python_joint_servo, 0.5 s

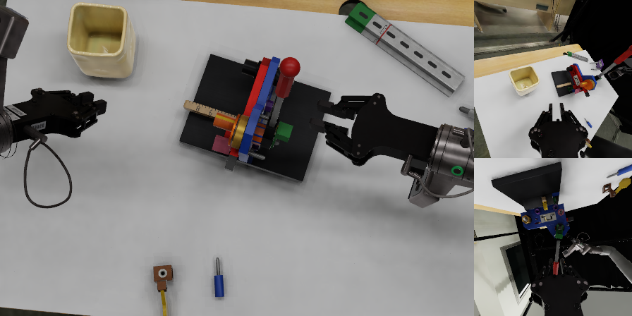R joints 61 61 -105 -89 -109 22 -37, 394 -88 209, 24 95 -21, -94 28 20, 19. L joints -5 74 35 -113 -82 28 -4, 392 208 167, 46 -58 -67, -45 -80 39, 18. Camera 149 -7 1087, 20 2 -98, 10 -99 0
right.servo_j([1.068, 1.060, -1.829, -1.554, -1.905, 0.387, -0.645])
right.gripper.move(0.019)
left.servo_j([-0.083, 1.297, 0.602, -1.980, -1.435, 0.483, -0.078])
left.gripper.move(0.018)

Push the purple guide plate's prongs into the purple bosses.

right.servo_j([1.203, 1.220, -1.862, -1.770, -2.122, 0.127, -0.467])
right.gripper.move(0.020)
left.servo_j([-0.100, 1.335, 0.566, -1.930, -1.403, 0.538, -0.145])
left.gripper.move(0.019)
